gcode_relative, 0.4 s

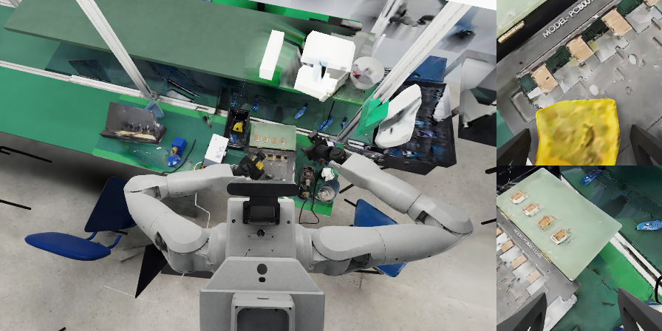R 484 -248 249, 55 46 -70, 65 -76 0, 60. L 416 3 127, 44 -35 -83, -70 -71 -7, 82. Camera 8 28 1436, 30 1 -95, 1 -100 -1

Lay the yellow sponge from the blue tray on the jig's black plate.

T1 G91 G1 X0.0 Y0.0 Z0.0 A0.0 B0.0 C0.0 S59.8
T2 G91 G1 X-10.0 Y-11.1 Z43.4 A-0.4 B-0.1 C-10.3 S82.3
